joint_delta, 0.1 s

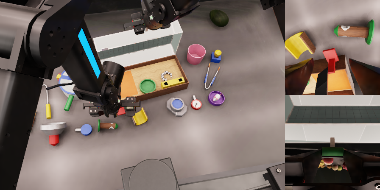R joints 17 144 85 9 9 12, 545 -104 222, 65 3 -76, -5 100 0, 38. L joints -30 152 68 10 -1 -15, 338 51 69, 21 -12 -97, 26 96 -6, 64. Camera 32 38 713, 47 -11 -88, -24 -97 0

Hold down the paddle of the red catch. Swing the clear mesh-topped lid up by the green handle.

R493547591455495495462 L489506572368507419501
